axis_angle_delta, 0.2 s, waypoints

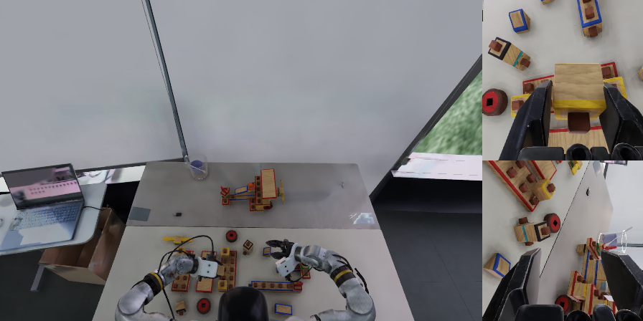R 287 -107 181, 40 75 -52, 49 31 82, 45. L 235 82 123, 8 -73 -68, -94 18 -30, 31. Camera -67 -1 1086, 65 -1 -76, -3 -100 -2

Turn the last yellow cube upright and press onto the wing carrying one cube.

right position: -1.2 -1.0 -1.6; rotation: 0.02 0.79 -0.61 19.4; gripper: 4.6
left position: -0.7 4.0 -1.8; rotation: 0.97 0.10 0.20 17.8; gripper: 0.0
